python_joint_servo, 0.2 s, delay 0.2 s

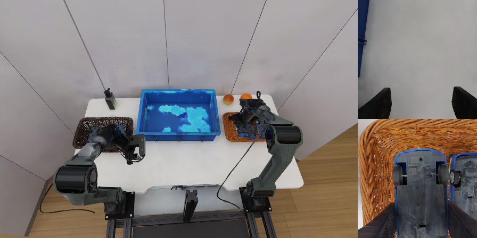R joints -2 101 -64 -3 43 2, 367 -320 109, 20 -1 -98, 0 -100 1, 49. L joints -4 79 -38 -26 54 96, 205 211 137, 3 -36 -93, -100 -9 0, 61. Camera -192 35 1018, 55 -2 -84, -4 -100 0
right.servo_j([-0.041, 1.764, -1.113, -0.055, 0.758, 0.034])
right.gripper.move(0.049)
left.servo_j([-0.067, 1.383, -0.661, -0.459, 0.941, 1.684])
left.gripper.move(0.061)

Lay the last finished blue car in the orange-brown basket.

right.servo_j([-0.050, 1.848, -1.043, -0.042, 0.544, 0.029])
right.gripper.move(0.039)
left.gripper.move(0.062)
